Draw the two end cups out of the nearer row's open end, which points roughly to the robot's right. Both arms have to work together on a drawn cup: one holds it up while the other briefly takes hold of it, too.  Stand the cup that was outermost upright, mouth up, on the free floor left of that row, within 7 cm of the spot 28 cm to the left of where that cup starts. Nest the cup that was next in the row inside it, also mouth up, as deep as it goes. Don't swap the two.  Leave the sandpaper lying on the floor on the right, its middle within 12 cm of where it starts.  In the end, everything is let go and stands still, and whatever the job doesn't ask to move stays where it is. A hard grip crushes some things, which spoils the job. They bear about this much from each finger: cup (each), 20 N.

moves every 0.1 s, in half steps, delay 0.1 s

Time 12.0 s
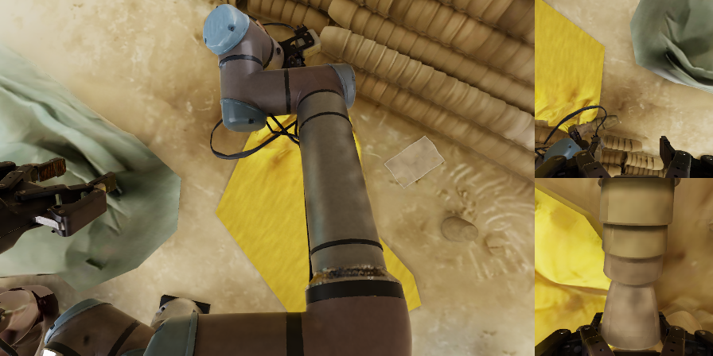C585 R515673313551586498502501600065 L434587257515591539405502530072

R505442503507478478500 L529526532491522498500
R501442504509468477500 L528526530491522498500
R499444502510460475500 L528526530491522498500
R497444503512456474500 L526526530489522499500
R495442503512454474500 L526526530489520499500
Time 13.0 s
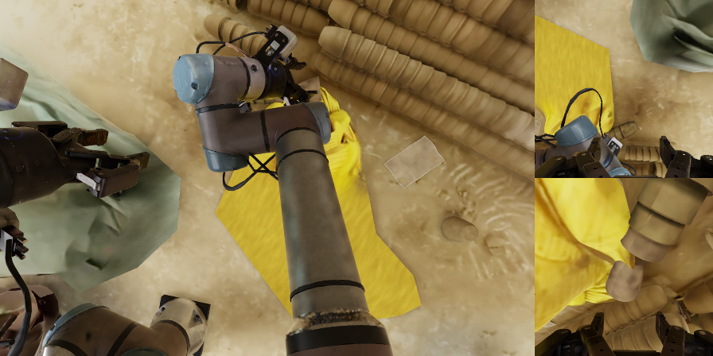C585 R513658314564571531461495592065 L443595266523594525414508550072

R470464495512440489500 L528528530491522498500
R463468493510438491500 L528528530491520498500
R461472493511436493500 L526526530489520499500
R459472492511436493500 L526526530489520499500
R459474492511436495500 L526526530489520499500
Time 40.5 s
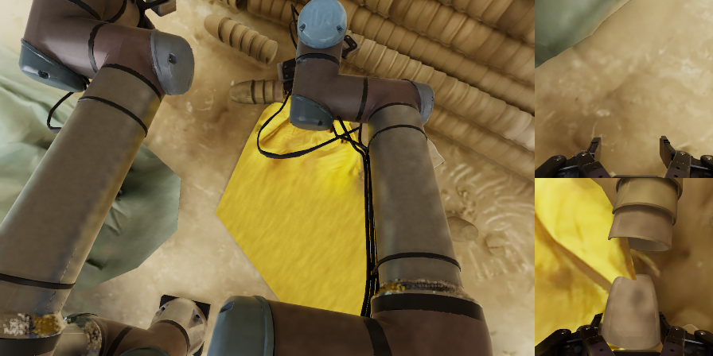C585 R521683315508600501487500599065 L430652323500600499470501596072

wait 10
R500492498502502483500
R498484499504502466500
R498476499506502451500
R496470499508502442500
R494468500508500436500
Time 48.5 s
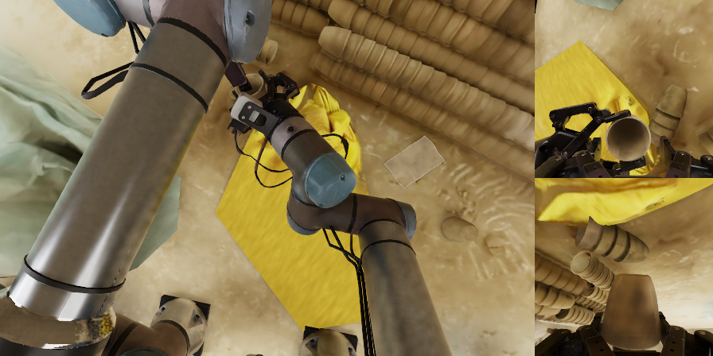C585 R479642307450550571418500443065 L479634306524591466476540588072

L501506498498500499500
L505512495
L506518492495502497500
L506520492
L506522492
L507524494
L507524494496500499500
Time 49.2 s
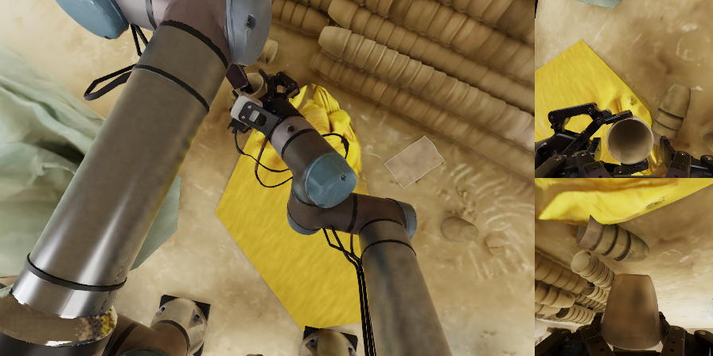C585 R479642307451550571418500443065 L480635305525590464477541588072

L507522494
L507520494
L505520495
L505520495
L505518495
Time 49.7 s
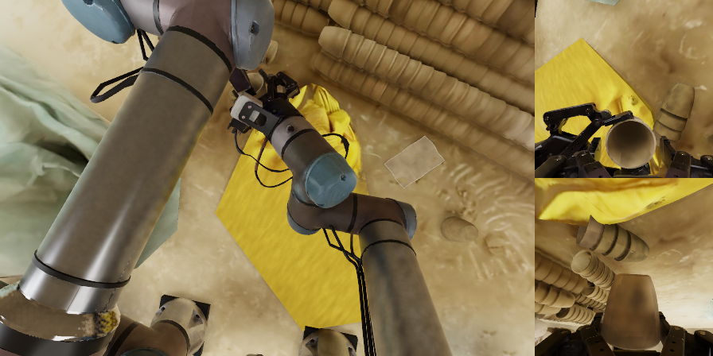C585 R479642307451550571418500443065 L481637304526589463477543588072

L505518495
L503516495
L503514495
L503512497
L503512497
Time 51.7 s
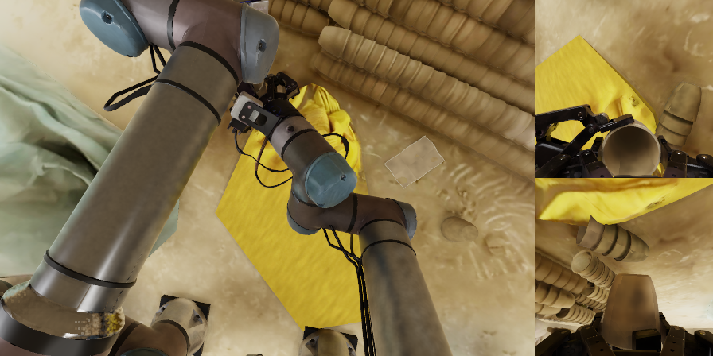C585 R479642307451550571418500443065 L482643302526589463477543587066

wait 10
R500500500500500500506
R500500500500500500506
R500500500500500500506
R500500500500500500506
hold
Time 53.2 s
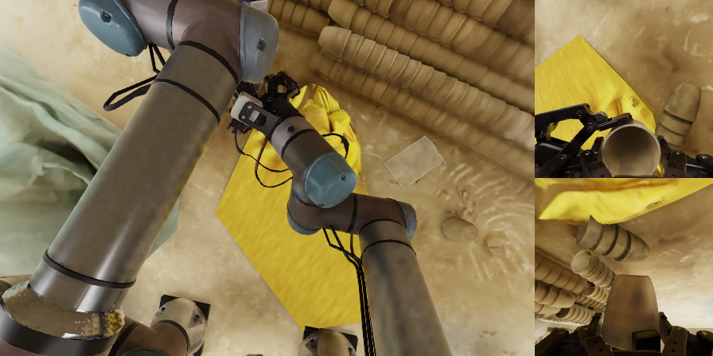C585 R479642307451550571418500443070 L482642302526589463477543587066

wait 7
R506494492 L496506507
R512488482 L489512515
R518482475 L484518525
R524478471 L477524533
R524480473496504501500 L473526532
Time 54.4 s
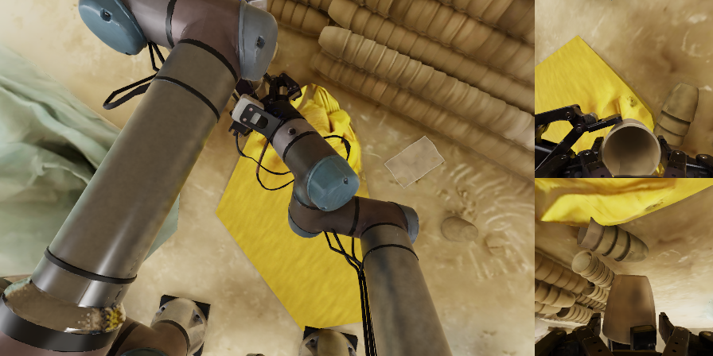C585 R480641305451550571418500443071 L481643304526589463477543587066

R523484476495510503500 L471526532
R521490484489518505506 L466524527503500503500
R519498493485528508506 L461524524505500505500
R516504500480534511506 L458522521508500506500
R514508505478540512506 L455522520510500506500
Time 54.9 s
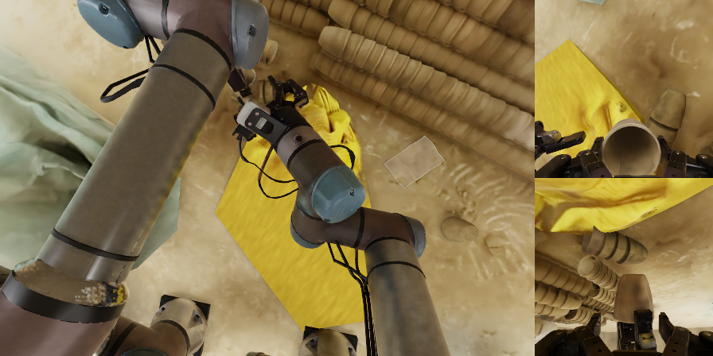C585 R483639302455552572414496450074 L477647308525590464476541588066

R512510507476544512500 L454522516510500506500
R513512509474544513500 L454520516510500508500
R514510513475546515500 L453516516510500508500
R512510514475546515500 L453516516510500508500
R512510514475546515500 L452516514510500508500
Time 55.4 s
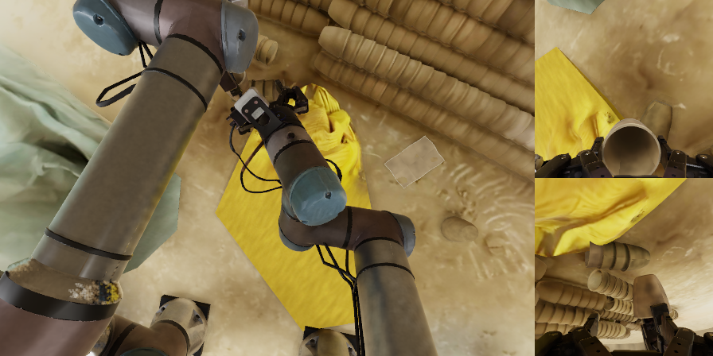C585 R485641303467559574406485469077 L471650310522592468475537590066

R512510514475546515500 L452516514512500507500
R511510512474546513500 L452514514512500507500
R513510511474546513500 L452514514512500507500
R513510511474546513500 L453514516512500507500
R513510511476546512500 L453516516510500506500
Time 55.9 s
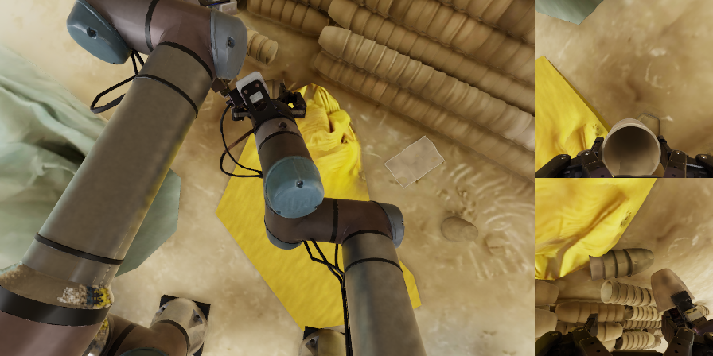C585 R487643305481568571403475498077 L463653312518595474474530592066

R511510512477546514500 L454516516510500506500
R511510512477546514500 L454516516510500506500
R511512512475546515500 L454516514510500508500
R511512512475546515500 L452514514512500507500
R511514512474546513500 L452514514512500507500
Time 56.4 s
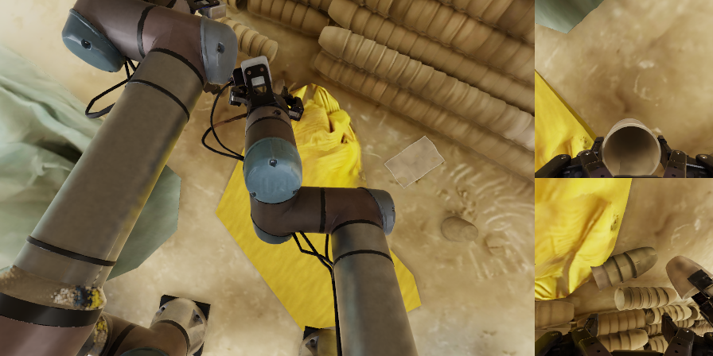C585 R488645306491575566407470522077 L457655314515596478473525593066

R511514512474546513500 L452514514512500507500
R511514512474546513500 L453514516510500508500
R511514512474546513500 L453516516510500508500
R511514512474548513500 L453516516510500508500
R511514510473548515500 L452516514510500508500
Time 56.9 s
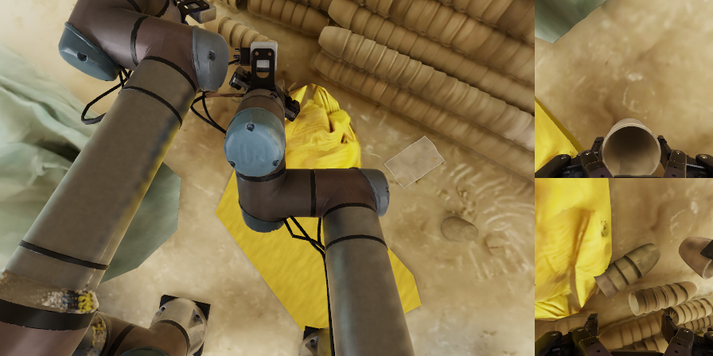C585 R490647308500583556418468547077 L450658316511598484472519594066

R511514510473546515500 L452516514512500507500
R511514510475546515500 L452514514512500507500
R511514510474546513500 L453514516512500507500
R511514510474546513500 L453514516512500507500
R511512510474546513500 L453514516510500508500
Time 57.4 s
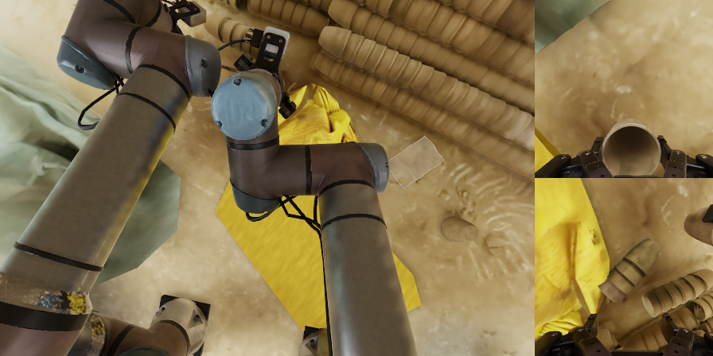C585 R492649309505590544434470569077 L443660318507599489472513595066

R511512510474546513500 L452516514510500508500
R509512510474546513500 L452516514510500508500
R509514510474546513500 L452516514510500506500
R511514512473546515500 L454516514510500506500
R511514512473546515500 L454516516510500506500
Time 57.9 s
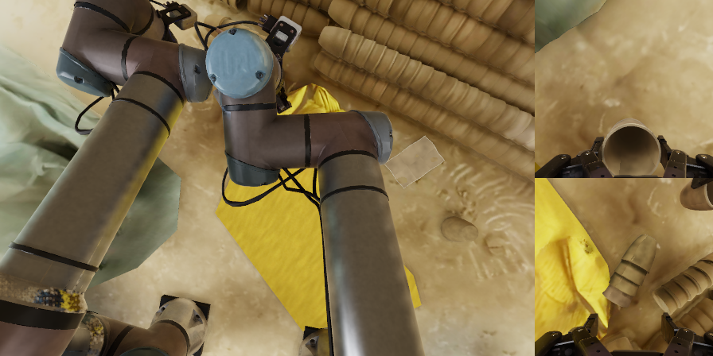C585 R493651311508595529455477586077 L437663320504600494471507596066

R513514511473548515500 L458518515510500506500
R511512510475548515500 L464522511510500506500
R511512510474548513500 L471530509507500504500
R511512510474546513500 L479536505505500503500
R511514510476544512500 L486542503
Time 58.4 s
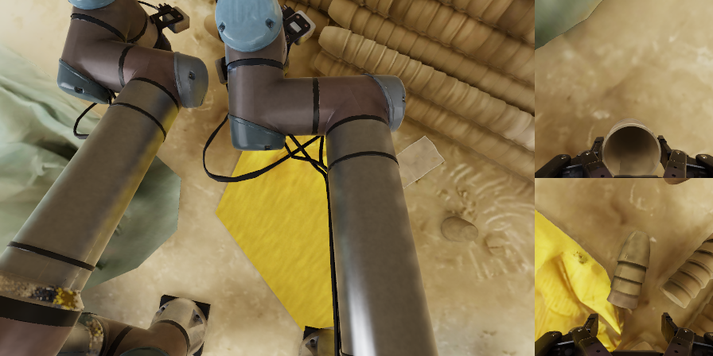C585 R495653312506599514479487597077 L431666322501600499471501596066

R511518510476540512500 L490546502
R508522508480534511500 L494540501
R506526507484528508500 L496534501
R505532505489520507500 L496528501
R503536503493512504500 L498526500
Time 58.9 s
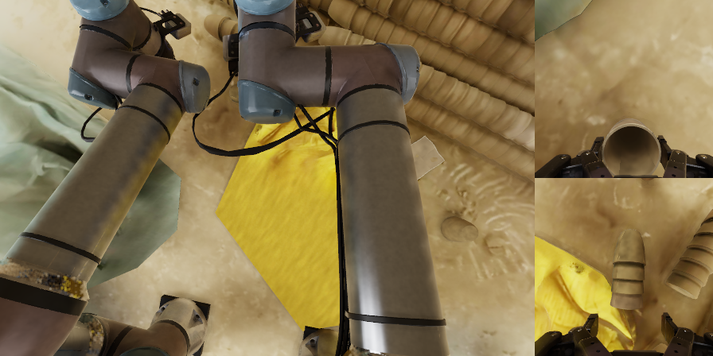C585 R496657313501600502500498600077 L430672323501600500471500596066

R503540503497508503495 L498520500500500502510
R502542501498504500495 L498514500500500502510
R503532503500502500495 L498498500500500500510
R502524500 L498486500500500500510
R502514500 L500484500
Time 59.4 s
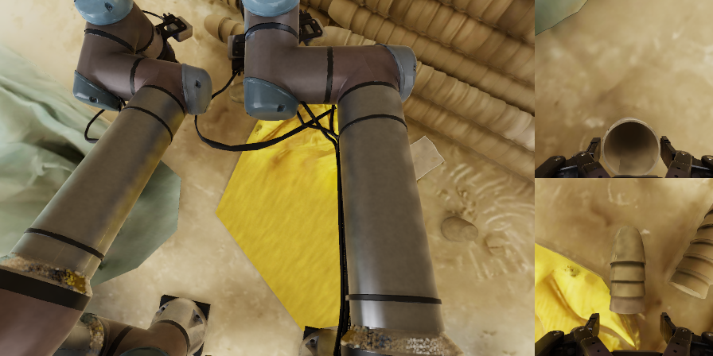C585 R496662314500600500503500600072 L430673323500600500471500596076

R502508500 L500476500
R502506500 L500468502
R502504500 L500470502
L499468502
L499470502
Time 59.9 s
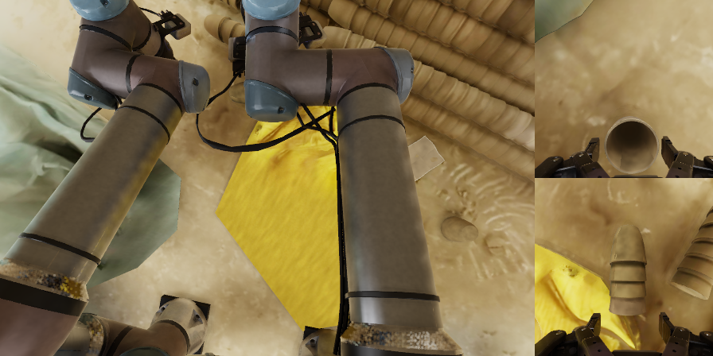C585 R496663313500600500503500600072 L430670322500600500471500596076

L499470502
L499474502
L499476502
L498478500
L498478500
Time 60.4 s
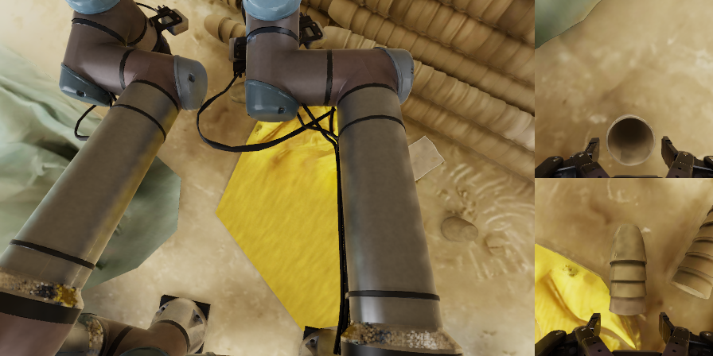C585 R496663313500600500503500600072 L430667322500600500471500596076

L498480500
L499482502
L499482502
L499486502
L499486502
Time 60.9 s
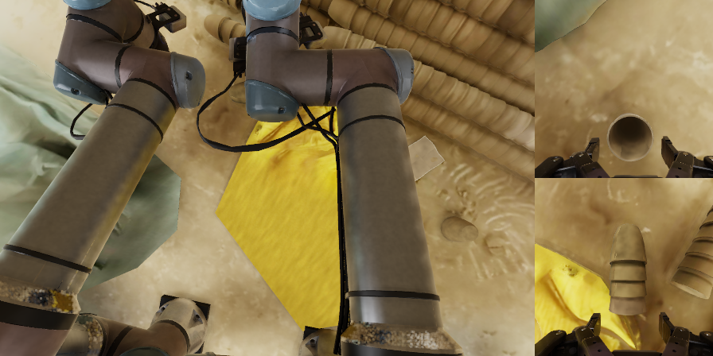C585 R496663313500600500503500600072 L430664322500600500471500596076

L500488502
L500488500
L500488500
L498488500
L499488502
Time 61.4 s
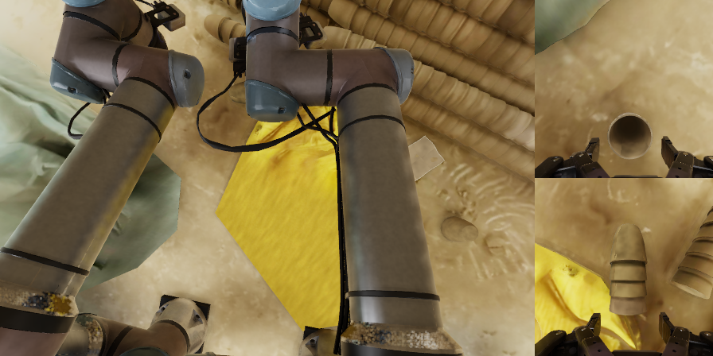C585 R496663313500600500503500600072 L430663322500600500471500596076

L499488502
L499488502
L499488502
L499488502
L499488502
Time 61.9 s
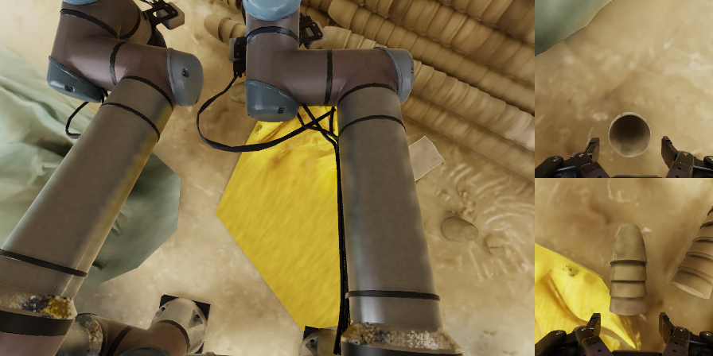C585 R496663313500600500503500600072 L430662322500600500471500596076

L500490500
L500492500
L498494500
L498494500
L499496502
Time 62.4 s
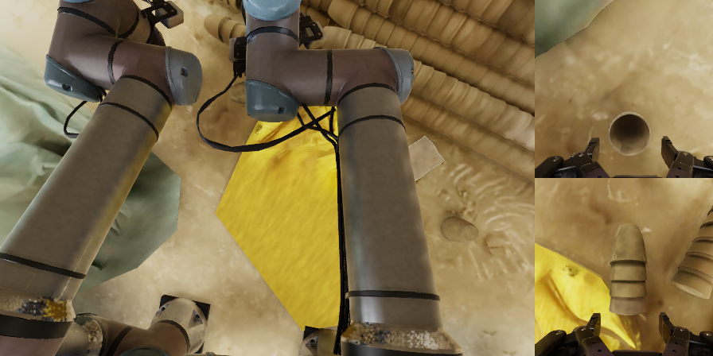C585 R496663313500600500503500600072 L430661322500600500471500596076

L499496502
hold
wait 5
R500512502 L501502498500500500505
R500524502 L501502498500500500505
R499536502 L501502498500500500505
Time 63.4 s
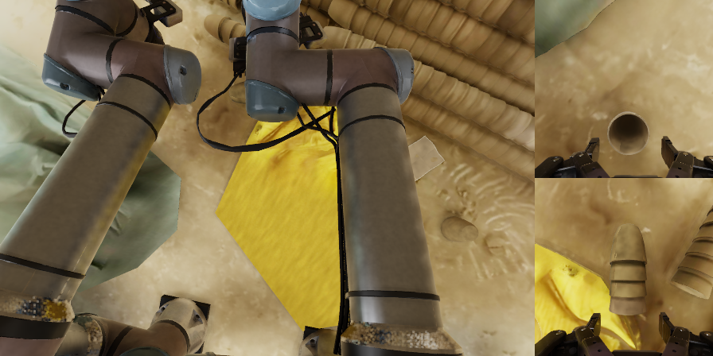C585 R496663314500600501503499600072 L430660323500600500471500596076

R500548498 L502502500500500500505
R500552498
R499550496
R499542496
R499540496 L500500500500500500491
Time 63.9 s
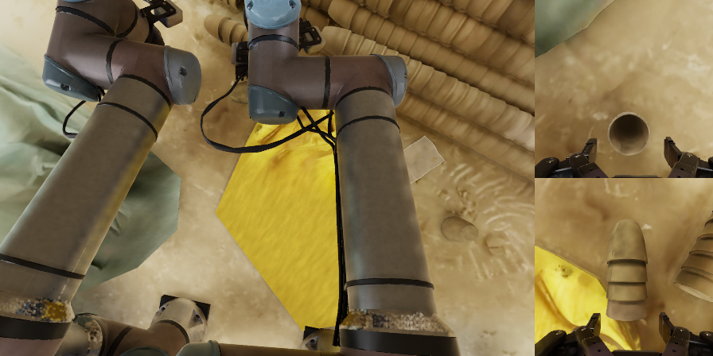C585 R496668314500600501503499600072 L430660323500600500471500596081

R500538498 L500500500500500500491
R500538498 L500500500500500500491
R500532498
R499530496
R499528496
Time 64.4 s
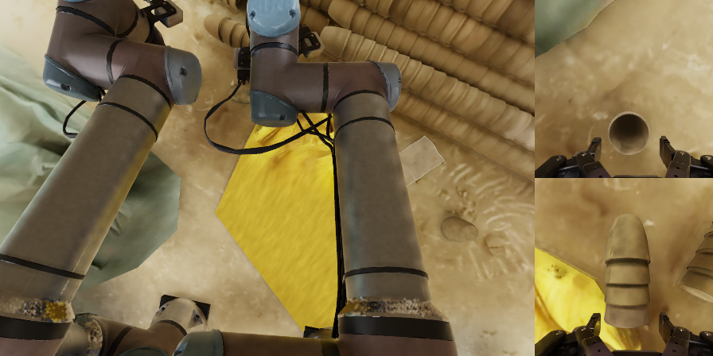C585 R496673314500600501503499600072 L430660323500600500471500596072

R499526496
R499526496
R500524498
R500524498 L500500500500500500508
R500522498 L500500500500500500508
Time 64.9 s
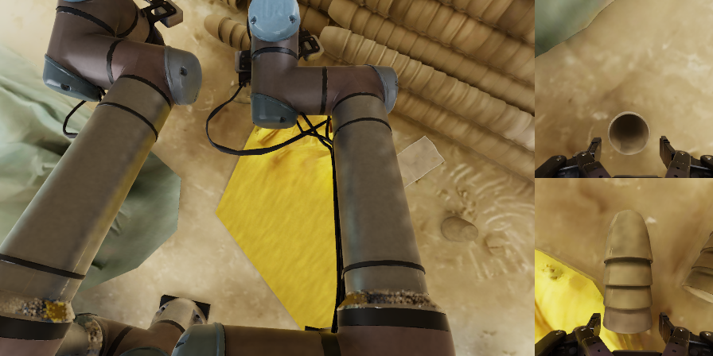C585 R496676314500600501503499600072 L430660323500600500471500596072

R499522496 L500500500500500500508
R499520496 L500500500500500500508
R499518496
R499518496
R499516496
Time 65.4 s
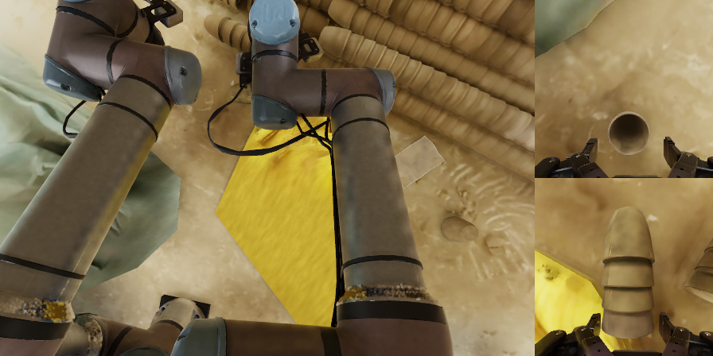C585 R496678314500600501503499600072 L430660323500600500471500596080

R499516496
R499514496
R500514498
R500514498
R500514498
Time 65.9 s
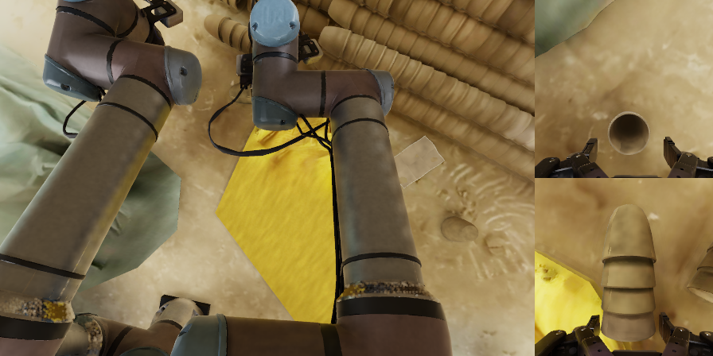C585 R496680314500600501503499600072 L430660323500600500471500596080

R499514496
R499514496 L500500500500500500493
R499514496 L500500500500500500493
R499514496 L500500500500500500493
R499514496
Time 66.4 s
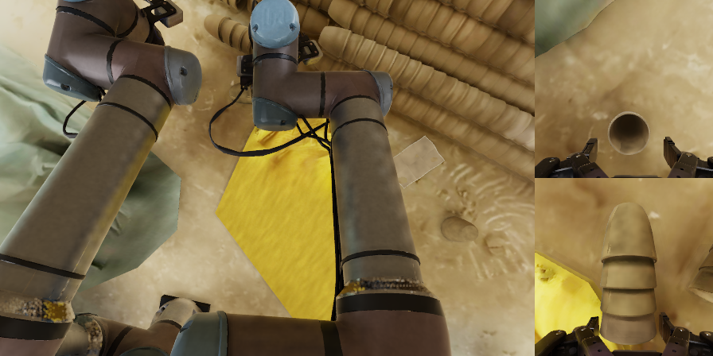C585 R496681314500600501503499600072 L430660323500600500471500596077

R499512496
R499510496
R499508496
R499506496
R500506498
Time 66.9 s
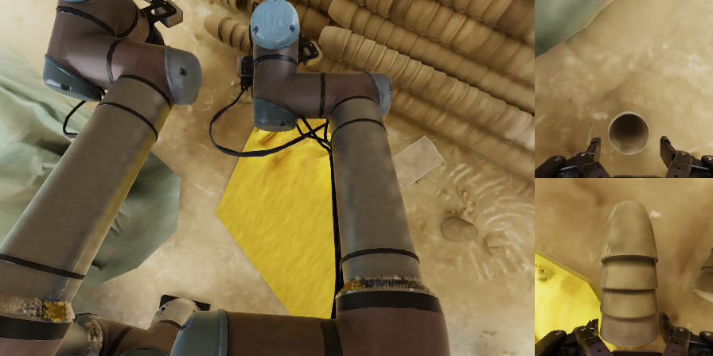C585 R496682314500600501503499600072 L430660323500600500471500596073

R500504498
hold
hold
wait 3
R500498500500500500493
R500498500500500500493
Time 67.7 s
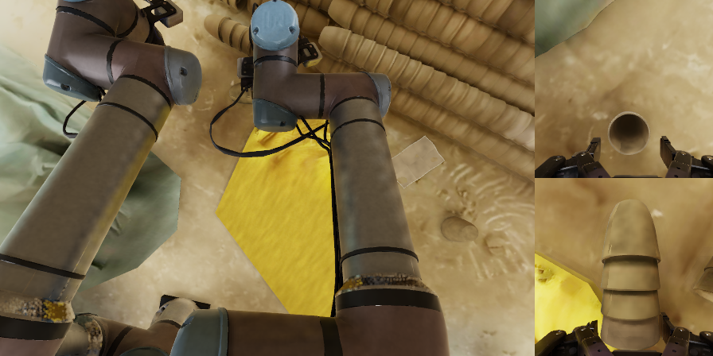C585 R496682314500600500503500600072 L430660323500600500471500596073

R500498500500500500493
hold
hold
hold
hold
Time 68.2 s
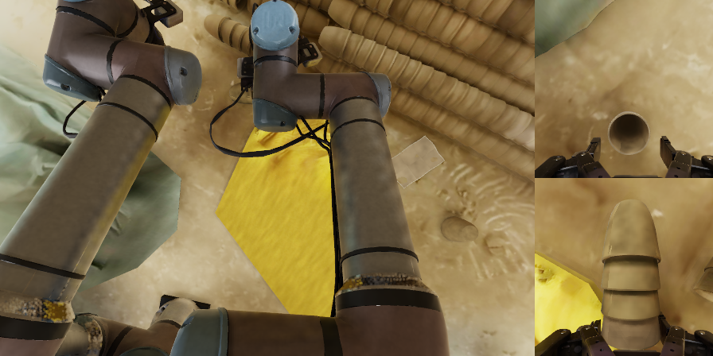C585 R496682314500600500503500600065 L430660323500600500471500596073

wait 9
R500498502499500494500
R500494502499500488500
R508494500498500484500
R514496498499500482500
R524496498498500476500
R532496496499500471500
R540492496498500461500
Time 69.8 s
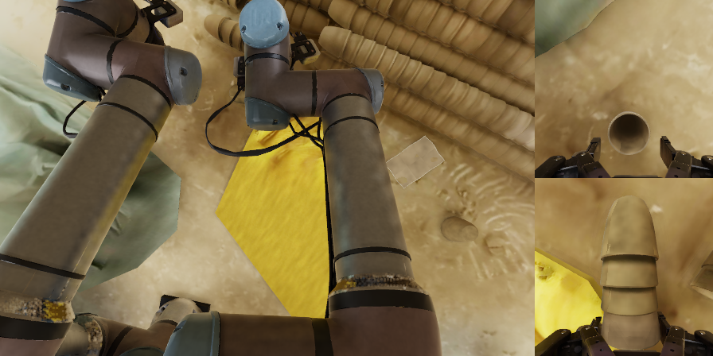C585 R498680314510600500503500600065 L430660323500600500471500596073

R545488497496500453500
R545482497496500445500 L510494498498500499500
R545476497497500441500 L519486495495500497500
R538470496496500445500 L527480491493500496500
R532466498498500451500 L535474491490500494500
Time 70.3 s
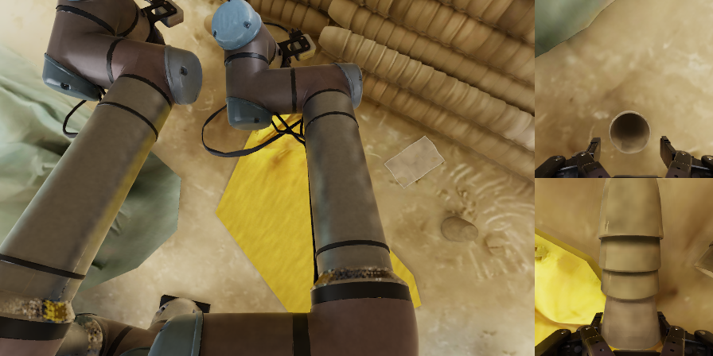C585 R504678314532595499503500600065 L430660322501600499471501596073

R526462497498500461500 L537472491490500494500
R520460499499500471500 L539470490490500492500
R516458498498498476500 L541470490490500492500
R512456499499496480500 L540470488490500492500
R508454500501486479500 L540470488490500492500
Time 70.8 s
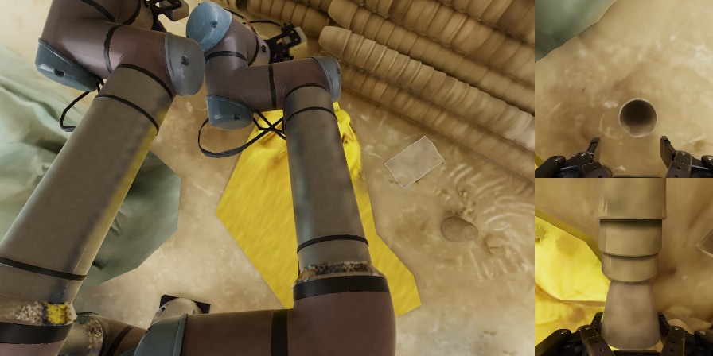C585 R508671313551586499503500600065 L436655321505600494471507596073

R504452501505478478500 L540470488490500492500
R500450502506468476500 L540470488490500492500
R498452500508460475500 L541470490490500492500
R496452499510456475500 L541472490490500494500
R496452499510452475500 L541472490488500495500
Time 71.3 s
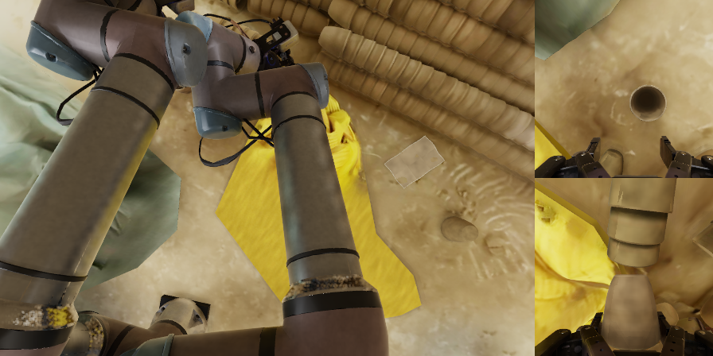C585 R508664314560579510488497599065 L442650319508599489472513595073

R493454498510450475500 L540474488488500495500
R491456498510450475500 L540474488488500493500
R487460497511448479500 L540474488488498493500
R484462496510446481500 L540474488490498492500
R480468493511442485500 L541474490490498492500
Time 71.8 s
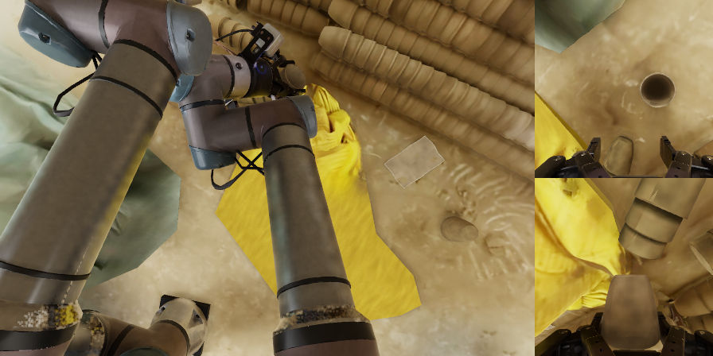C585 R506657314564571531462494592065 L448646317512598483472520594073

R475472492509440487500 L541474490490500492500
R471476491510438489500 L541474490490500492500
R468480489508436492500 L541474490488500493500
R466482490509436494500 L540474488488500493500
R466482490509436494500 L540474488488500493500
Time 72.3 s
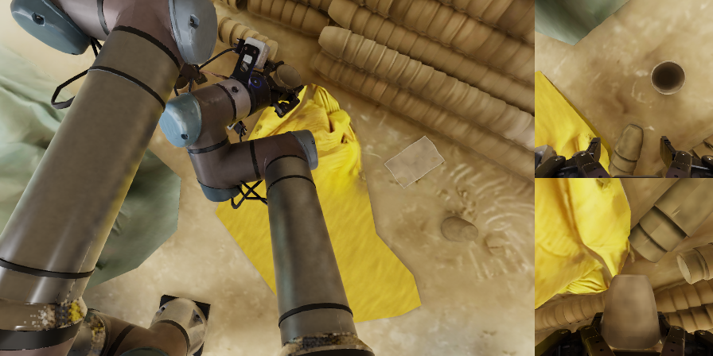C585 R502653314554565553434493575065 L454642316516596478473526593073

R466482490509436494500 L540474488488500495500
R466482488509434494500 L540474488490500494500
R466484488509434494500 L541474490490500494500
R466484488509434494500 L541474490490500492500
R466484488509434496500 L541474490490500492500
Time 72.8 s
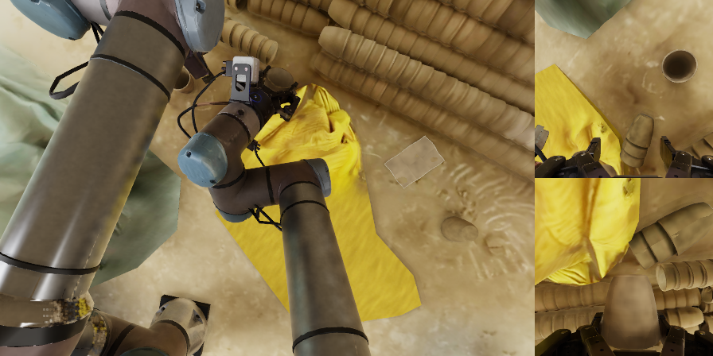C585 R497650312534561571413492548065 L460637314519594473474531591073

R464484489509434496500 L541474490490500492500
R464484489509434496500 L540476488490500492500
R464484487509434494500 L540478488490500494500
R464484487509434494500 L540482486490500494500
R465484486509436494500 L538486486491500496500
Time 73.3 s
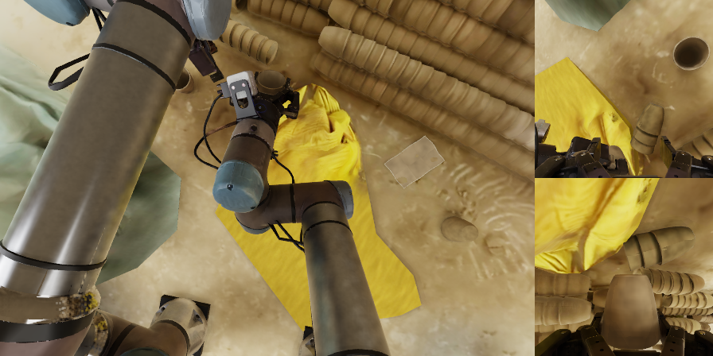C585 R491647311509557582402492516065 L466633312522592468475537590073

R474488488507450496500 L530490488493500498500
R475488490507454496500 L528494489
R477490489505456497500 L528498489
R479492491505460497500 L524500490
R479492491505460497500 L524502490
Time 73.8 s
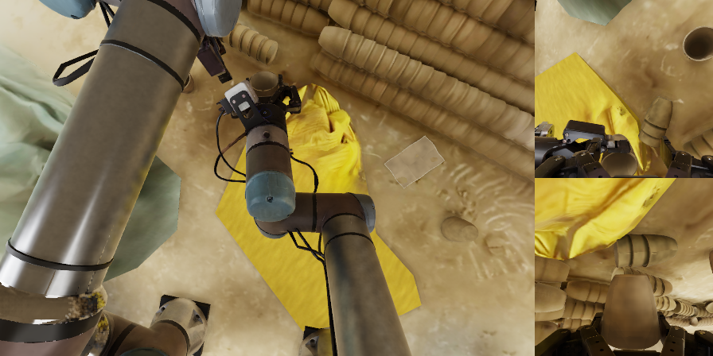C585 R487645310488554583401495489065 L471632310523591466476539589073

R481492490505462497500 L524502490
R481492490503464497500 L522502490
R483494492504468499500 L520500491500500498500
R485496491502470500500 L518502491
R486496493502472500500 L516502492
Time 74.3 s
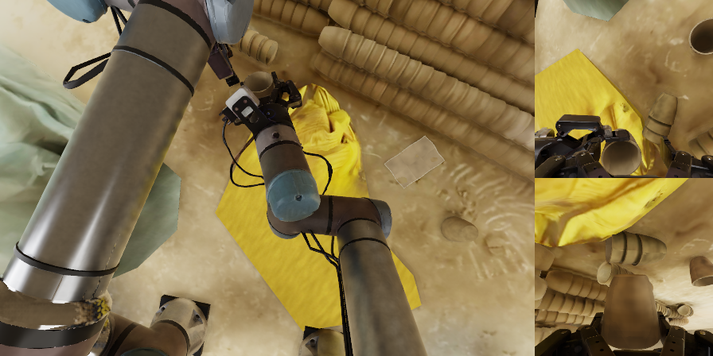C585 R484644309473552581405496470065 L474633309523591465476540588073

R488498493502474500500 L516502492
R488498493501478498500 L515500492
R490498494501480498500 L513500493
R491498496501482498500 L513500493
R493498498502484500500 L511500495
